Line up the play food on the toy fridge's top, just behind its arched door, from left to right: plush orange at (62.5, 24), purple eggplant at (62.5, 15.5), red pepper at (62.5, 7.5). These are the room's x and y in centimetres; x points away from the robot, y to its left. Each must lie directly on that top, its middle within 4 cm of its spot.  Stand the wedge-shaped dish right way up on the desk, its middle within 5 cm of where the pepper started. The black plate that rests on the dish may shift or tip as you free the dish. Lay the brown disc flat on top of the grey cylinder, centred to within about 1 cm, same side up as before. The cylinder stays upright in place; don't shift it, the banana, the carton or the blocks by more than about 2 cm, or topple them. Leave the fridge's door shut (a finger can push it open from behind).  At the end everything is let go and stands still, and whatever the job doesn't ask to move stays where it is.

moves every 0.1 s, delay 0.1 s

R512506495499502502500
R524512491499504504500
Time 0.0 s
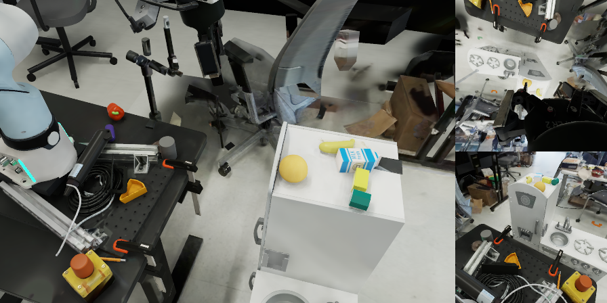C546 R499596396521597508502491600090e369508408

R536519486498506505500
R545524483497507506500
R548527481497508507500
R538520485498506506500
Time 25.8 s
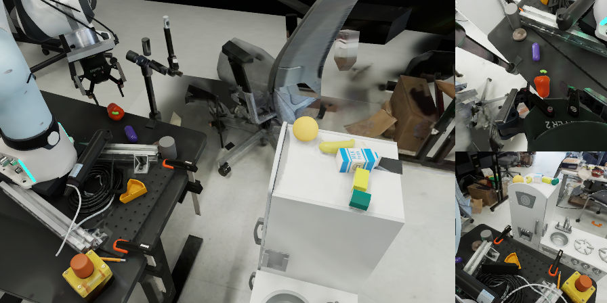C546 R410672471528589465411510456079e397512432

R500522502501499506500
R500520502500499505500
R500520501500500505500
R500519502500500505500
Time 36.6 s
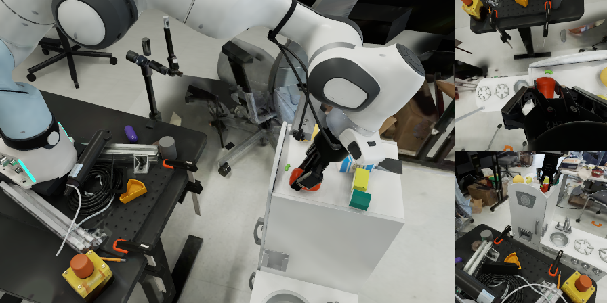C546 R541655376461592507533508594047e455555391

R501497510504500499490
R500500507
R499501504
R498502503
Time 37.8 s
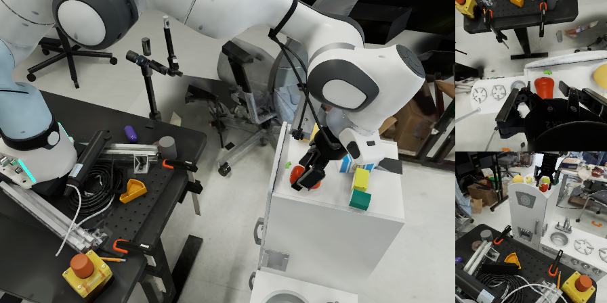C546 R542655379462592510535504594076e455555391

R498499500
R499498500
R499497499
R499497499
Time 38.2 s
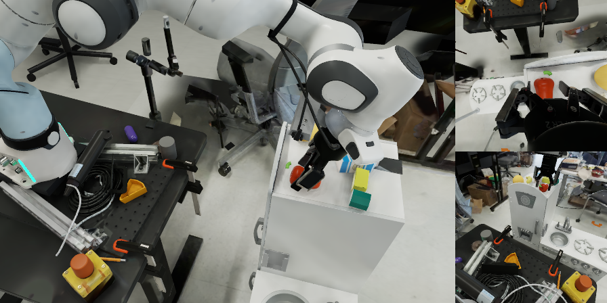C546 R542656379461592510534504594076e455555391

R499497499
R499497499
R499498500
R499498500
hold
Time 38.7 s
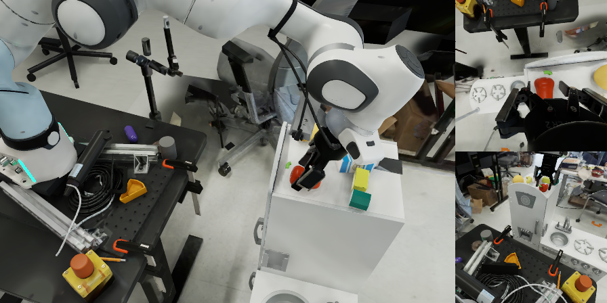C546 R542655379462592510534504594076e455554391

hold
hold
hold
hold
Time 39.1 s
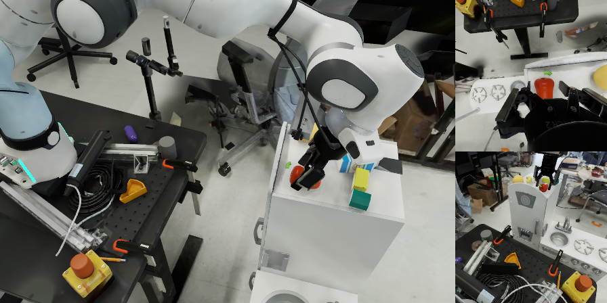C546 R542655379462592510534504594076e455554391

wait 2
R504487499
R509473498500499500500
R506453499499495500496
R503437500498492501500
R484436506496485501492
R466442510493479501500
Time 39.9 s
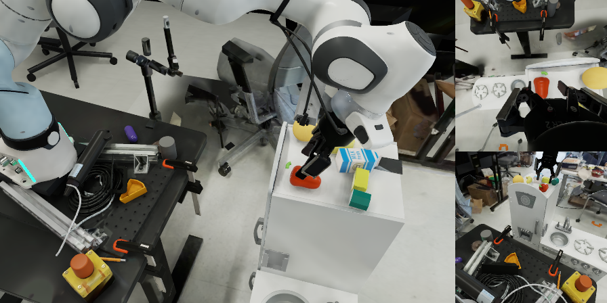C546 R543643379462592509530503595071e453550392

R453460514492478502492
R444475515491479502500
R442486513492480501500
R455494506494485500500
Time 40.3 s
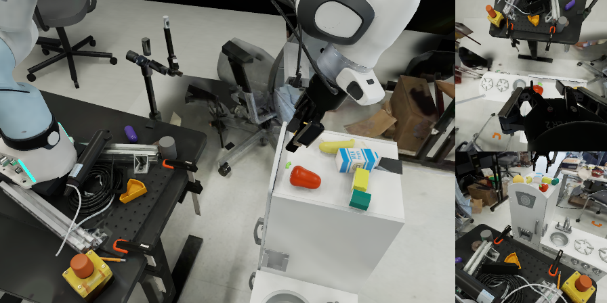C546 R533630385461592497511507599063e444536397

R456497504494486500500
R457497504494485499500
R454498506494484498500
R464497505494487498500
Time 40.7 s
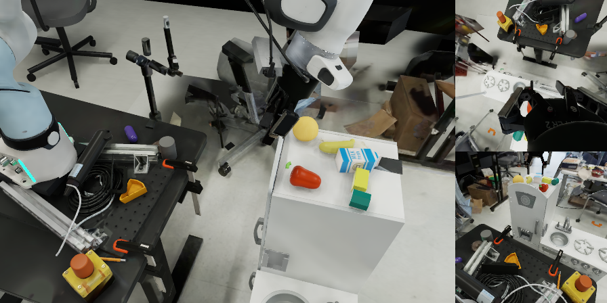C546 R520630388460591489497511599063e434525400

R463496506494487497492
R463496506494486497492
R459497508494484497493
R469496506495487497500
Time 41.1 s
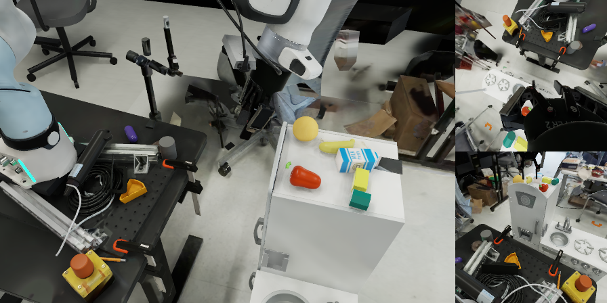C546 R508630391462591481485514598054e423518403

R468495507495487497500
R467495506495486497500
R464496508495485497500
R473495506495488496500
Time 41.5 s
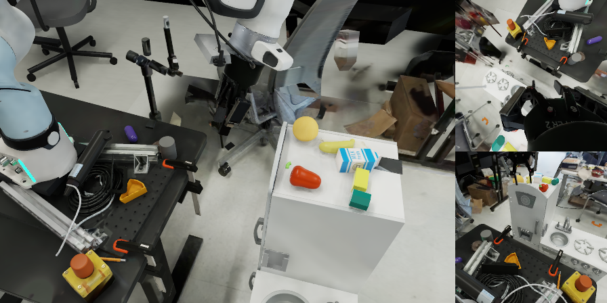C546 R497631394465590475475517595054e414513405

R472494507495487496500
R471494507495487496500
R467494509495485496500
R476493507496488496500
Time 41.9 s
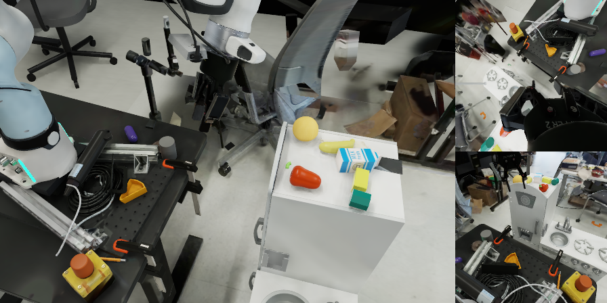C546 R486632398468589468464520591054e404509407

R475492508496488496500
R474491508495487496500
R470492510495486496500
R479491509496488496500
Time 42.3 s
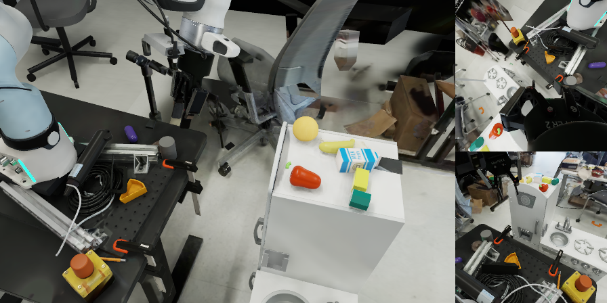C546 R472633401472588462453523586054e392507408

R478490510496487495500
R476490511496487495500
R472490513495486495500
R481489511496488495500
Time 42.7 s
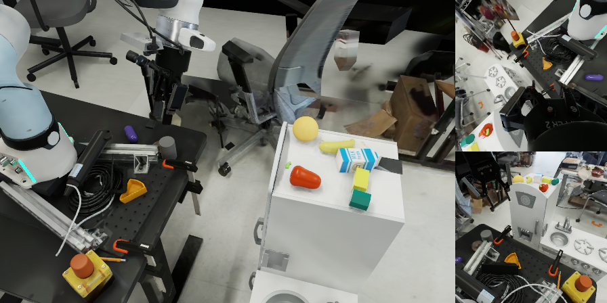C546 R461634405476586456445525579054e381507409

R480489512496487495500
R478489515497487495500
R473490518497486496500
R481489517498489496500
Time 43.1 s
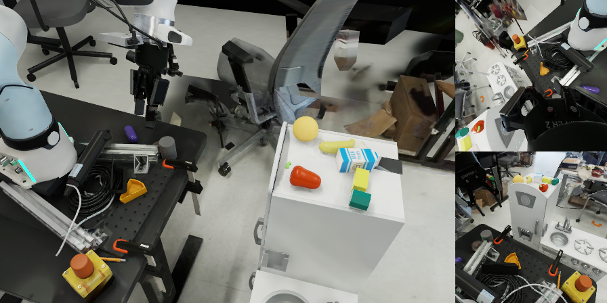C546 R451634408482584449436529571054e369508409

R479489519498488496500
R476489521497487497500
R470490525497486498500
R478488521497488498500
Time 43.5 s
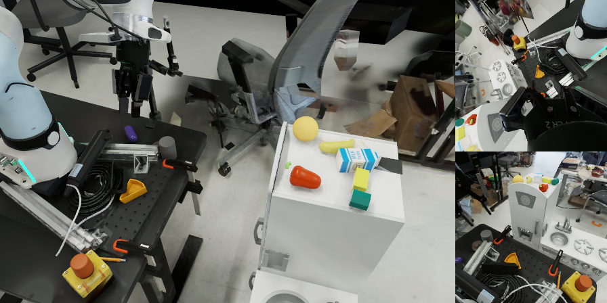C546 R441636412488583445429532563054e359510406

R478489523497487498500
R477490526497486498500
R472493531497484498500
R480491527498487498500
